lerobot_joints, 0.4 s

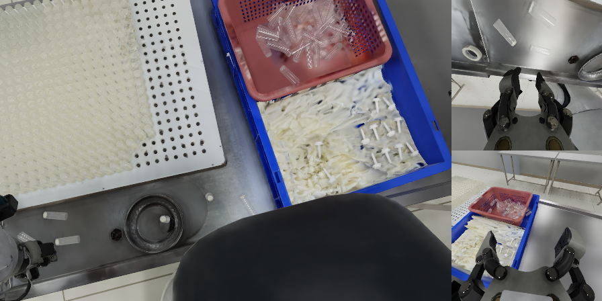R joints -95 -70 150 -119 -13 -47 73, 354 -446 251, 90 36 -25, 37 -93 1, 121. L joints -83 -32 114 -129 -44 25 -34, 204 388 80, -10 -2 -100, 23 -97 0, 28. Camera 189 28 936, 17 -4 -98, -21 -98 0
{"right_j1.pos": -94.6, "right_j2.pos": -70.4, "right_j3.pos": 149.5, "right_j4.pos": -119.5, "right_j5.pos": -13.4, "right_j6.pos": -47.4, "right_j7.pos": 73.1, "right_grip.pos": 100, "left_j1.pos": -82.5, "left_j2.pos": -32.3, "left_j3.pos": 114.2, "left_j4.pos": -128.7, "left_j5.pos": -44.2, "left_j6.pos": 25.5, "left_j7.pos": -33.7, "left_grip.pos": 23}

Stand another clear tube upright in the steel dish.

{"right_j1.pos": -94.6, "right_j2.pos": -70.4, "right_j3.pos": 149.5, "right_j4.pos": -119.5, "right_j5.pos": -13.4, "right_j6.pos": -47.4, "right_j7.pos": 73.1, "right_grip.pos": 100, "left_j1.pos": -88.9, "left_j2.pos": -19.3, "left_j3.pos": 117.6, "left_j4.pos": -118.1, "left_j5.pos": -80.6, "left_j6.pos": 45.5, "left_j7.pos": -23.0, "left_grip.pos": 23}
